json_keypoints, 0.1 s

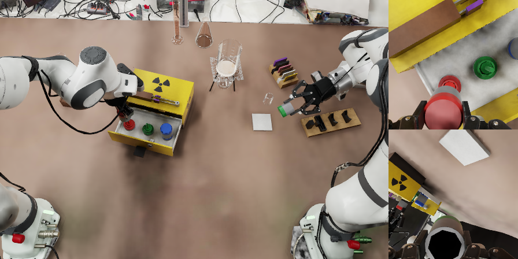R 401 -405 171, -37 85 -39, -71 -52 -47, 47. L 367 222 164, 5 -5 -100, -69 -73 0, 47. Camera -198 -30 1184, 44 -1 -90, 2 -100 2
{"right": {"points": [444.8, -507.0, 217.6, 424.3, -388.1, 187.0, 376.8, -422.9, 155.9]}, "left": {"points": [360.1, 227.7, 283.8, 343.6, 197.5, 164.1, 389.4, 245.8, 164.1]}}

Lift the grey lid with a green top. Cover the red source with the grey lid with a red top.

{"right": {"points": [426.7, -461.4, 226.5, 405.3, -345.2, 201.5, 384.4, -355.0, 188.3]}, "left": {"points": [362.9, 223.3, 281.8, 360.1, 207.8, 162.2, 377.9, 226.5, 162.1]}}
